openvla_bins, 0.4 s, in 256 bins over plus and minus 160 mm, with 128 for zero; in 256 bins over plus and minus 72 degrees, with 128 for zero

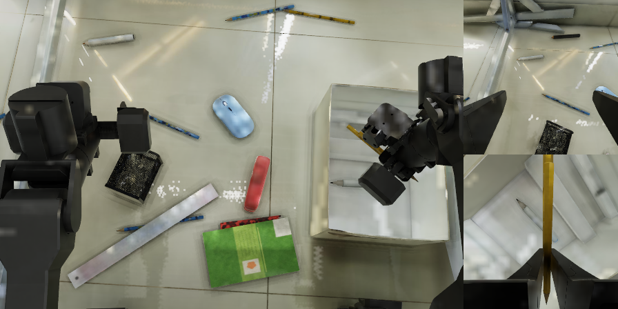R 286 12 732, 0 22 98, 69 -71 16, 5. L -210 -70 625, -5 -56 83, 100 -1 6, 86. Camera 883, 5 -27 -96

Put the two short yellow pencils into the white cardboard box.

135 158 191 105 111 100 0 128 128 128 128 128 128 255
